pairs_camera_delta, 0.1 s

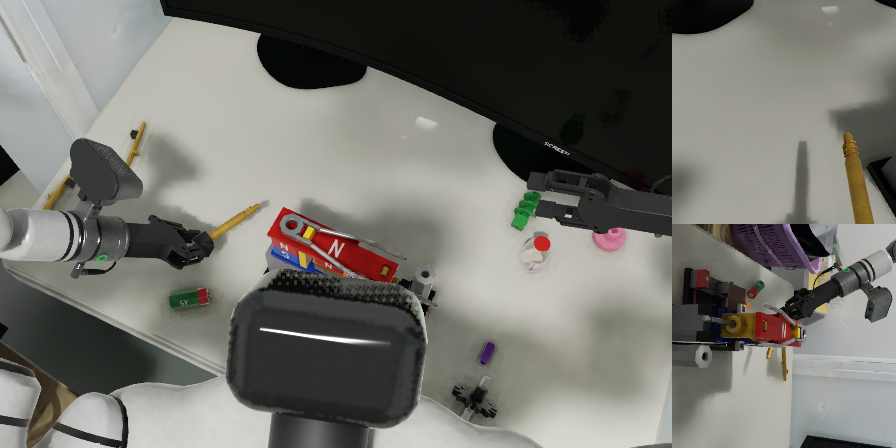R 232 -31 787, -84 -18 51, -37 -48 -79, 52. L -191 26 984, 58 6 82, 64 59 -49, 24. Camera 981, 0 -42 -91

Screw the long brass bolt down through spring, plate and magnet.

R: rotation rx=+0.0 ry=+0.0 rz=+0.1 grip=-1 | L: position x=+17 y=-18 z=-36 rotation rx=-14.2 ry=-0.1 rz=-11.1 grip=-24
